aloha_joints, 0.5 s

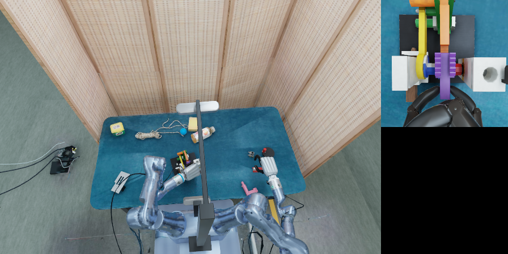R joints -35 -101 75 -92 4 -39 230, 318 -365 193, 36 71 -60, 85 0 52, 27, tips -31 99 111, -51 119 133, -52 87 95, -55 85 65, -70 83 53. L joints -92 -105 35 -101 43 94 64, 344 20 89, 29 6 -95, 24 -97 1, 13, tips 18 102 109, 43 110 135, 38 76 82, 48 74 63, 62 70 51. Camera -181 36 1406, 54 -2 -84, -6 -100 -1
[-1.613, -1.839, 0.604, -1.768, 0.748, 1.639, 1.126, 0.14, 0.018, 0.102, 0.109, 0.043, 0.110, 0.135, 0.038, 0.076, 0.082, 0.048, 0.074, 0.063, 0.062, 0.070, 0.051, -0.612, -1.761, 1.317, -1.601, 0.075, -0.677, 4.009, 0.29, -0.031, 0.099, 0.111, -0.051, 0.119, 0.133, -0.052, 0.087, 0.095, -0.055, 0.085, 0.065, -0.070, 0.083, 0.053]

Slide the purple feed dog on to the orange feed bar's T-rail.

[-1.612, -1.851, 0.598, -1.782, 0.741, 1.653, 1.143, 0.00, 0.019, 0.102, 0.110, 0.043, 0.110, 0.135, 0.038, 0.076, 0.082, 0.048, 0.074, 0.063, 0.062, 0.070, 0.051, -0.612, -1.761, 1.317, -1.601, 0.075, -0.677, 4.009, 0.32, -0.031, 0.099, 0.111, -0.051, 0.119, 0.133, -0.052, 0.087, 0.095, -0.055, 0.085, 0.065, -0.070, 0.083, 0.053]
